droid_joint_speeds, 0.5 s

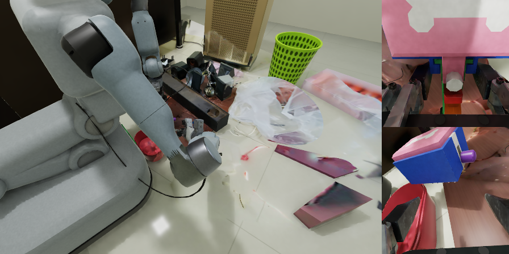R joints -45 42 -36 77 40 6 -48, 275 -56 110, -3 89 -46, 91 -17 -38, 87. L joints -32 -79 128 -105 -50 23 6, 297 111 116, 1 -4 -100, -85 53 -3, 48. Camera -97 -660 893, 43 53 -74, 77 -63 0

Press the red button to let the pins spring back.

[0.09, 0.01, 0.00, 0.04, 0.37, -0.69, -0.12, 0.14, -0.01, 0.00, 0.04, -0.15, 0.67, -0.15, 0.01, 0.95]
